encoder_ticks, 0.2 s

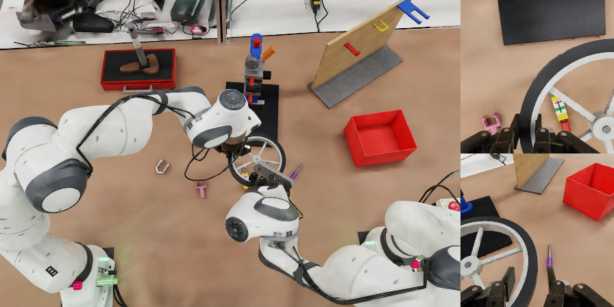R joints -18 -41 96 -135 -5 122 112, 227 -147 183, 61 -45 -65, -58 -81 1, 44. L joints -40 22 -22 -109 10 128 -52, 324 0 163, 0 0 -100, -24 -97 0, 21. Camera -164 24 1267, 41 -2 -91, -6 -100 -1
1840,1577,3144,506,1992,3431,3327,44,1592,2297,1802,804,2166,3499,1457,21

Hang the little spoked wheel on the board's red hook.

1829,1573,3152,495,1992,3454,3328,44,1592,2297,1802,804,2166,3499,1457,0
